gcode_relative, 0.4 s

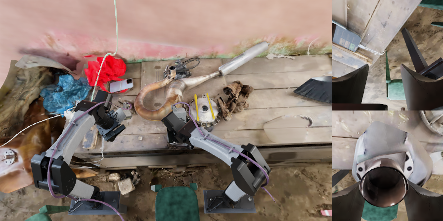R 279 -84 99, 51 4 -86, 10 -100 1, 60. L 276 244 150, 11 -16 -98, -82 -57 1, 60. Camera -88 -38 981, 51 1 -86, -1 -100 -2

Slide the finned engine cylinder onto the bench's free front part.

T1 G91 G1 X8.1 Y42.3 Z1.7 A-0.2 B0.2 C-0.5 S20.6
T2 G91 G1 X0.0 Y0.0 Z0.0 A0.0 B0.0 C0.0 S60.4
